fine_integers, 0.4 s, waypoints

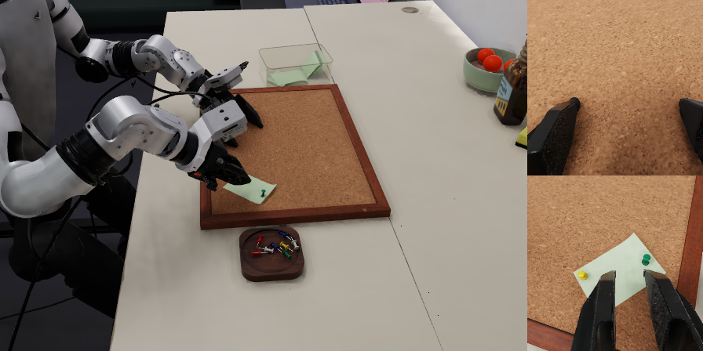R 347 -146 57, 71 24 -67, 30 -95 -2, 21. L 364 15 22, 66 -54 -52, -63 -77 0, 73. Camera 321 -738 549, 8 76 -64, 100 -10 0
34679,-14607,5663,-27168,-4087,-12096,2096,36373,1542,2182,23384,-8309,13152,7272

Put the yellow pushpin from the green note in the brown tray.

34006,-10506,4795,-25687,-6695,-12239,2160,35768,1784,953,23812,-8489,12640,7218
